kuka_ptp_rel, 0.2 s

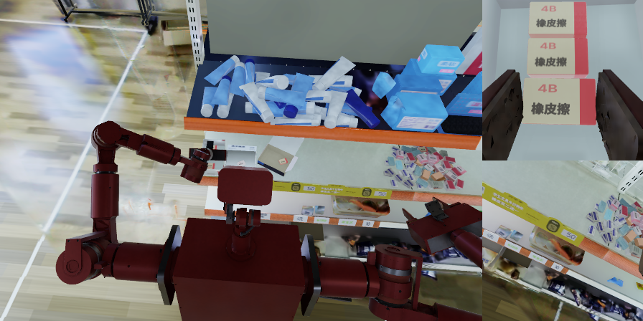R joints 146 26 -44 -117 129 105 17, 180 -479 337, 77 1 -64, 31 -88 36, 74. L joints -44 84 35 -107 -69 60 -110, 518 154 36, 58 2 -82, 3 -100 0, 33. Camera -167 -1 1029, 55 2 -83, 7 -100 2

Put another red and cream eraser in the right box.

L: PTP_REL {A1 -1.24, A2 -0.32, A3 -0.50, A4 -0.95, A5 -0.35, A6 0.37, A7 0.69}
L: GRIP(21.7)
